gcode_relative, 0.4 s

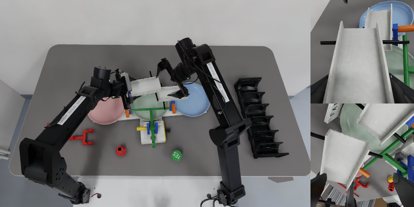R 415 -34 227, 4 53 -85, -75 -55 -38, 85. L 422 81 188, 39 -71 -59, -92 -26 -29, 68. Camera 16 7 896, 43 -1 -90, 1 -100 1

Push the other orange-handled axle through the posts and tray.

T1 G91 G1 X-37.7 Y49.0 Z-31.2 A-23.8 B-13.2 C18.5 S43.6
T2 G91 G1 X3.6 Y80.6 Z-24.5 A-18.6 B7.5 C-8.4 S26.5
